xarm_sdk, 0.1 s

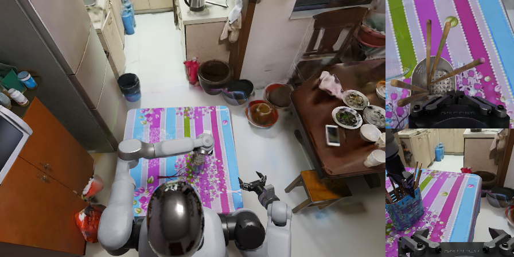R 306 -342 218, 80 21 -56, 26 -97 0, 102. L 480 -132 124, 25 -7 -97, -27 -96 0, 2. Camera -102 -41 1403, 52 -2 -86, -6 -100 -1
right.set_servo_cartesian([306.2, -341.7, 217.8, -179.7, -56.1, 14.5])
right.set_gripper_position(850)
left.set_servo_cartesian([480.4, -132.3, 124.5, -180.0, -14.9, -15.4])
left.set_gripper_position(19)

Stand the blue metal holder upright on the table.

left.set_servo_cartesian([481.4, -133.5, 123.2, -180.3, -15.0, -15.4])
left.set_gripper_position(0)
